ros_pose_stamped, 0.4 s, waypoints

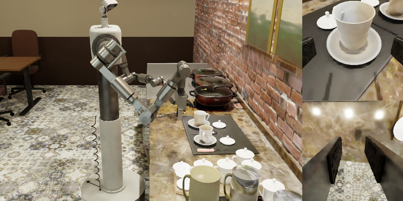R 398 -462 240, 1 12 -99, -11 -99 -12, 28. L 581 -37 120, 53 -67 -52, -79 -62 -1, 94. Base. Head -25 49. Camera -19 -2005 922, 15 93 -34, 99 -16 0
right_pose: {position: {x: 0.3976, y: -0.4622, z: 0.2404}, orientation: {x: -0.997, y: 0.053, z: -0.001, w: 0.061}}
right_gripper: {position: 0.0281}
left_pose: {position: {x: 0.5809, y: -0.0368, z: 0.1199}, orientation: {x: 0.785, y: -0.382, z: 0.441, w: 0.211}}
left_gripper: {position: 0.0940}
base: {forward: 0.0000, left: 0.0000, turn_left: 0.000}
head: {pan: -0.437, tilt: 0.848}

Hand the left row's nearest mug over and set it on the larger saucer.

right_pose: {position: {x: 0.3978, y: -0.4622, z: 0.2405}, orientation: {x: -0.997, y: 0.053, z: -0.002, w: 0.061}}
right_gripper: {position: 0.0274}
left_pose: {position: {x: 0.5743, y: -0.0291, z: 0.1244}, orientation: {x: 0.785, y: -0.383, z: 0.440, w: 0.209}}
base: {forward: 0.0000, left: 0.0000, turn_left: 0.001}
